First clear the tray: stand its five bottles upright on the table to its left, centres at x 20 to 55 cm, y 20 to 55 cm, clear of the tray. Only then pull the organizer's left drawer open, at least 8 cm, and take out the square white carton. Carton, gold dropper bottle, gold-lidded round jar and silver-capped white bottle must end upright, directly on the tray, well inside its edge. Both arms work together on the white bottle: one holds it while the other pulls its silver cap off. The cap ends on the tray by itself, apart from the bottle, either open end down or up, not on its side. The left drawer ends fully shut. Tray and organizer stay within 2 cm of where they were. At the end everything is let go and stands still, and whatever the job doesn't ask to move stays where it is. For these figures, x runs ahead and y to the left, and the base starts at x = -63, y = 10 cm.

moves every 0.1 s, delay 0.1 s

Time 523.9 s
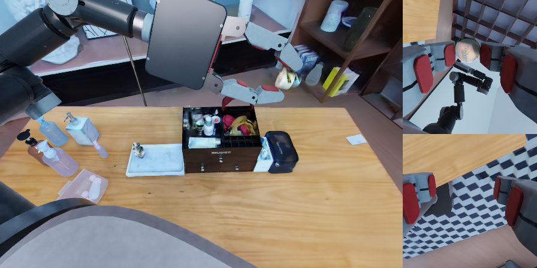C552 R634627256500600497587498451104e641573227 L539558328594530484534410529040e392560342 E527552

L472568503515504516500e493498498
L460582508518506520500e491498497
L445592515519507525500e491497497
L430594521519507528500e490497497
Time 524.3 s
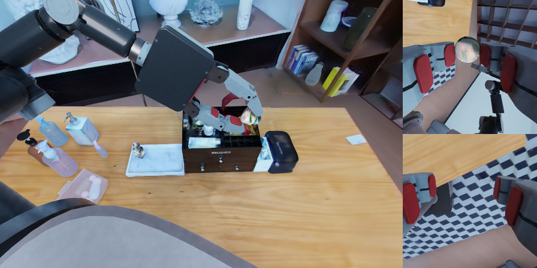C552 R634627256500600497587498451105e641573227 L524590330581558487559419504040e388560341 E527552

L416591527519508530500e488497496
L404581531517508531500e488497495
L396567532515507531500e488497495
L394552532513506530500e488497495
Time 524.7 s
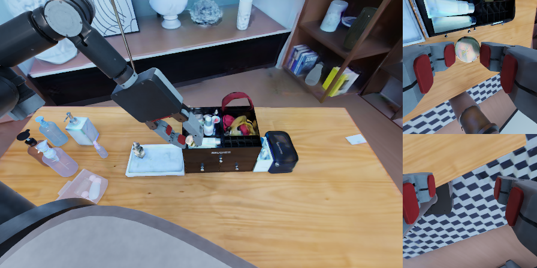C552 R630627257500600497587498451105e637574228 L482628344544590499587457476040e381558342 E527552

L398537529510505528500e489497495
L408523524507504525500e491497496
L422512518506503521500e493497497
L444505512504502515500e494498497
